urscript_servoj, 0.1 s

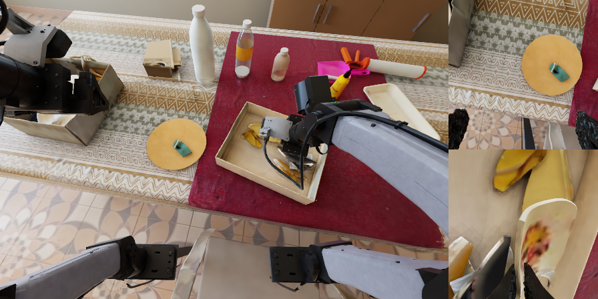R joints 8 85 56 -39 2 -69, 327 -189 80, 37 1 -93, 91 -23 35, 9. L joints 13 78 99 -85 7 11, 275 275 296, 45 -1 -89, 0 -100 1, 94. Camera 47 -3 556, 46 1 -89, 2 -100 0
servoj([0.1449, 1.4843, 0.9716, -0.6791, 0.0407, -1.2057]) # right
rq_move(230) # right
servoj([0.2235, 1.3580, 1.7204, -1.4796, 0.1166, 0.1893]) # left
rq_move(0) # left

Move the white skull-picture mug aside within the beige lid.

servoj([0.3272, 1.4863, 0.9776, -0.6946, 0.2139, -0.9668]) # right
rq_move(247) # right
